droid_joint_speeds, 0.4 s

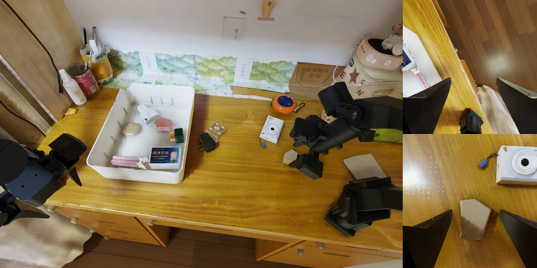R joints -35 66 28 -40 -18 -55, 165 -297 31, 10 35 -93, 96 -29 -1, 73. L joints -49 58 56 -72 0 0, -80 229 164, -11 -24 -97, -91 42 0, 70. Camera -186 -62 566, 59 8 -81, 13 -99 0

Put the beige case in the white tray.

[0.02, 0.06, -0.08, 0.15, 0.01, 0.01, 0.64, 0.00, 0.00, 0.00, 0.00, 0.00, 0.00, 0.18]
